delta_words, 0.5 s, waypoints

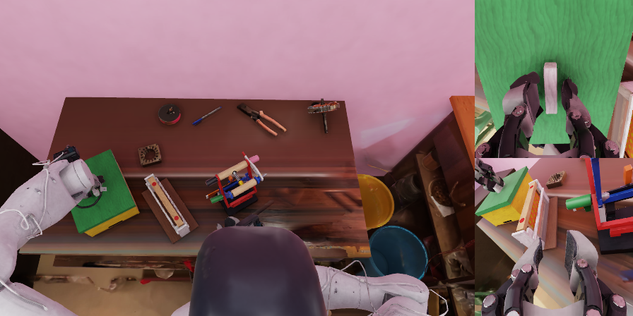R -31 985 262, -67 17 72, 71 41 57, 28. L -456 994 389, -17 93 31, 87 0 49, 25. Camera 1111, 1 90 45, 100 -1 0

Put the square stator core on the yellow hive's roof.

R right 0 open 1 L right 8 up 28 near 8 tipaway 0 open 7
